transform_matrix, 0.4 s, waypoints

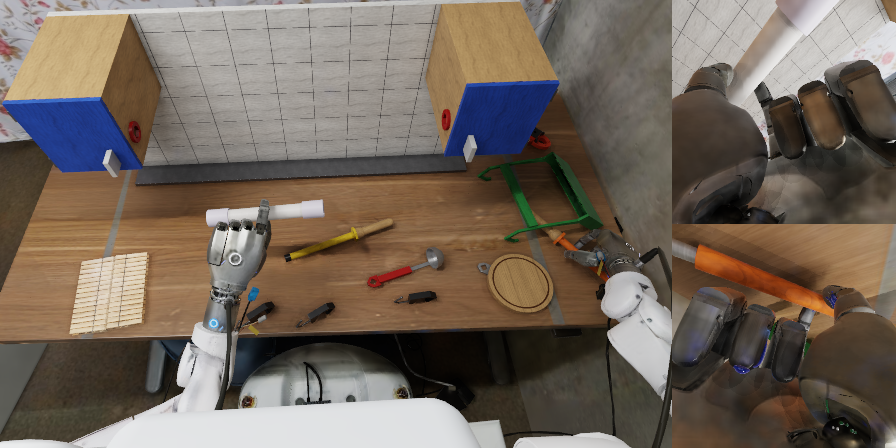R 460 -592 24, 35 19 -92, -49 87 0, 12, tips -40 -155 236, -40 -176 238, -19 -147 138, 2 -150 134, 22 -156 126. L 462 99 222, 91 -2 -41, 41 7 91, 23, tips -70 152 224, -71 186 226, -35 155 128, -17 158 123, 1 165 116. Camera 19 -17 903, 52 -2 -85, -5 -100 0
right matrix: -0.801 -0.485 0.351 0.460 -0.445 0.874 0.194 -0.592 -0.401 -0.001 -0.916 0.024; gripper: 0.012; thumb: -0.040 -0.155 0.236; index: -0.040 -0.176 0.238; middle: -0.019 -0.147 0.138; ring: 0.002 -0.150 0.134; little: 0.022 -0.156 0.126
left matrix: -0.011 0.408 0.913 0.462 0.998 0.067 -0.018 0.099 -0.068 0.910 -0.408 0.222; gripper: 0.023; thumb: -0.070 0.152 0.224; index: -0.071 0.186 0.226; middle: -0.035 0.155 0.128; ring: -0.017 0.158 0.123; little: 0.001 0.165 0.116

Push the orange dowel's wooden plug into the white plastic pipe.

right matrix: -0.805 -0.480 0.348 0.389 -0.440 0.877 0.190 -0.631 -0.397 0.000 -0.918 0.033; gripper: 0.000
left matrix: -0.010 0.409 0.912 0.462 0.998 0.066 -0.019 0.099 -0.068 0.910 -0.409 0.222; gripper: 0.000; thumb: -0.070 0.152 0.225
